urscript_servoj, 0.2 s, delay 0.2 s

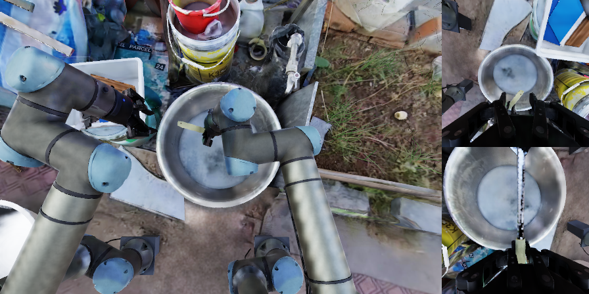R joints 98 -86 95 -106 -73 -65, 509 -21 488, 6 31 -95, -97 25 3, 22. L joints 65 -90 82 -92 -107 53, 505 138 614, 3 -32 -95, 98 20 -4, 54. Camera 314 -74 1202, 19 0 -98, 0 -100 0
servoj([1.7161, -1.4969, 1.6516, -1.8440, -1.2764, -1.1342]) # right
rq_move(190) # right
servoj([1.1404, -1.5695, 1.4242, -1.5978, -1.8634, 0.9176]) # left
rq_move(96) # left

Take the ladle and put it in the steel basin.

servoj([1.8012, -1.3371, 1.7599, -2.1841, -1.4122, -0.5846]) # right
rq_move(255) # right
servoj([1.2819, -1.5207, 1.3983, -1.5749, -1.7684, 0.7061]) # left
rq_move(95) # left
